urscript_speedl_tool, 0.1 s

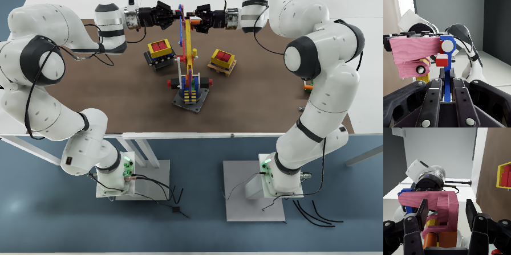R -26 694 864, -100 -2 -2, -2 100 4, 55. L -63 633 816, 100 -3 3, -3 -100 -7, 10. Camera 982, -2 91 42, 100 2 0

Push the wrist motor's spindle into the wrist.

speedl(in_tool([0.041, -0.002, -0.083, 0.00, 0.00, 0.00]), a=5) # right
rq_move(96) # right
speedl(in_tool([0.000, 0.000, 0.000, 0.00, 0.00, 0.00]), a=5) # left
rq_move(255) # left
